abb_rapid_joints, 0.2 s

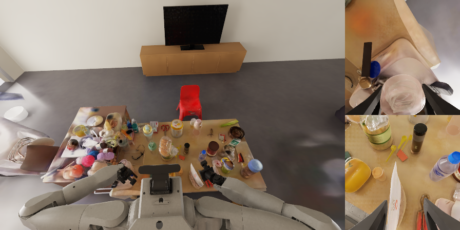R joints -46 -111 88 152 -77 -12 -20, 299 -273 304, 63 33 -71, 46 -89 0, 46. L joints 62 87 -92 -139 -23 19 76, 279 323 218, -3 10 -99, -81 58 8, 49. Camera -50 -58 1395, 64 -1 -77, -3 -100 -2
T_ROB_R: MoveAbsJ [-46.4,-110.7,87.8,151.8,-76.6,-11.8,-20.0], vmax, fine, tool0;
T_ROB_R: g_MoveTo 45.5;
T_ROB_L: MoveAbsJ [61.5,87.4,-92.3,-138.6,-22.8,19.2,75.9], vmax, fine, tool0;
T_ROB_L: g_MoveTo 49.0;

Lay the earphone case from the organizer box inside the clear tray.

T_ROB_R: MoveAbsJ [-46.3,-110.4,87.9,151.8,-76.5,-11.9,-20.2], vmax, fine, tool0;
T_ROB_R: g_MoveTo 45.9;
T_ROB_L: MoveAbsJ [62.9,82.9,-90.4,-135.0,-19.5,24.7,76.7], vmax, fine, tool0;
T_ROB_L: g_MoveTo 43.7;
